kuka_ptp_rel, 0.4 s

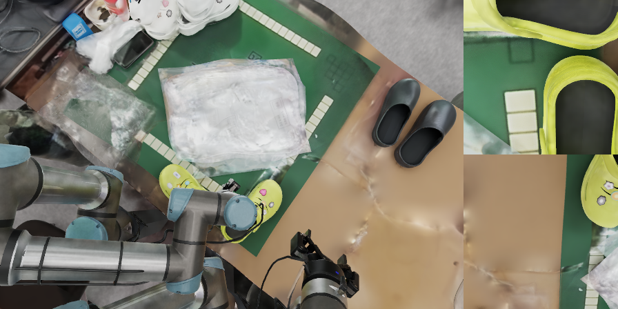R joints 46 -127 110 -95 -71 -40, 373 -283 426, 48 -1 -88, 0 100 -1, 88. L joints 29 -94 118 -99 -85 -149, 309 -8 155, -4 26 -96, -100 5 6, 88. Camera 325 -60 1138, 13 9 -99, 58 -81 0

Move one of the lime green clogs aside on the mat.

L: PTP_REL {A1 0.00, A2 0.32, A3 1.49, A4 -1.76, A5 0.11, A6 0.42}
L: GRIP(47.6)
